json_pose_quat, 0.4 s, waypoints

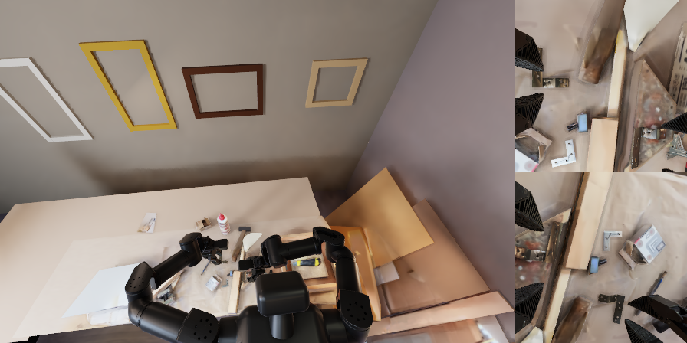R 308 118 86, 9 44 -90, 99 8 14, 62. L 396 277 70, -1 -26 -97, -100 5 0, 28. Camera -49 58 1336, 66 -3 -75, -7 -100 -2
{"right": {"position": [0.308, 0.118, 0.086], "rotation": [0.113, -0.648, -0.726, -0.199], "gripper": 0.062}, "left": {"position": [0.396, 0.277, 0.070], "rotation": [0.096, 0.684, -0.718, 0.090], "gripper": 0.028}}

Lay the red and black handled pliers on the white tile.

{"right": {"position": [0.286, 0.123, 0.081], "rotation": [0.116, -0.516, -0.825, -0.199], "gripper": 0.063}, "left": {"gripper": 0.027}}
